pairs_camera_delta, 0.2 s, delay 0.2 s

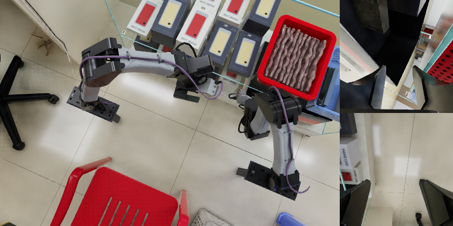R 70 -106 977, 31 27 91, -33 93 -17, 86. L 468 -62 1106, 54 -65 54, 16 -54 -82, 43. Camera 975, 0 -17 -99

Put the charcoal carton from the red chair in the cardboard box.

R: position x=+0 y=+0 z=+0 rotation rx=+0.1 ry=+0.1 rz=+0.0 grip=+1 | L: position x=-26 y=+33 z=-37 rotation rx=-10.7 ry=-2.4 rz=+2.5 grip=-1
